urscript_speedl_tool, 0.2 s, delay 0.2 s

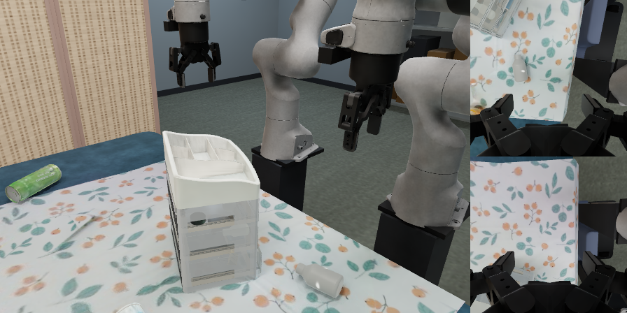R -103 221 968, 2 100 0, 80 -2 60, 85. L 225 235 591, 1 100 6, 68 -6 73, 85. Camera 527, 0 42 91, 100 0 0

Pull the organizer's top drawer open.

speedl(in_tool([0.148, 0.009, -0.002, 0.01, -0.02, 0.47]), a=5) # right
rq_move(0) # right
speedl(in_tool([0.042, 0.057, 0.112, -0.65, 0.27, -1.40]), a=5) # left
rq_move(0) # left
